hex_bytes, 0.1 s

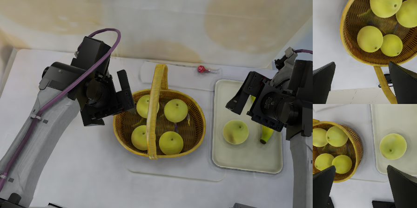R 234 653 272, -20 80 57, 90 38 -23, 84. L -91 685 268, 22 94 25, 93 -28 24, 86. Camera 864, 2 92 40, 100 -2 0

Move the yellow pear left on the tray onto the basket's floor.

7F88128157AA7DD8BB0678227B27A17AF89289901A
